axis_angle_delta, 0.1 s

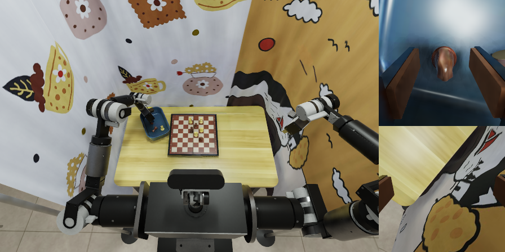R 376 -446 409, 28 -1 -96, 63 -75 20, 74. L 653 310 52, 13 -16 -98, -78 -63 0, 37. Camera -131 2 1222, 53 3 -85, 2 -100 -2

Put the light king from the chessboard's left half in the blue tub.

left position: 0.0 0.0 1.4; rotation: -0.56 -0.67 0.49 0.1; gripper: 3.7
